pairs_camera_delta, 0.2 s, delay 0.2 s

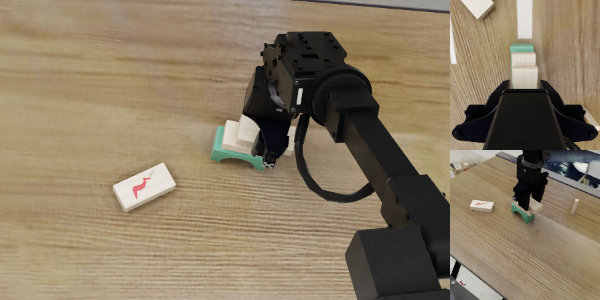R 43 -18 757, -17 38 91, 16 -90 41, 36. Camera 729, 16 -40 -90

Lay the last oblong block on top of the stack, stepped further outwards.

position x=-14 y=-8 z=-41 rotation rx=+1.6 ry=-4.4 rz=-9.8 grip=+1
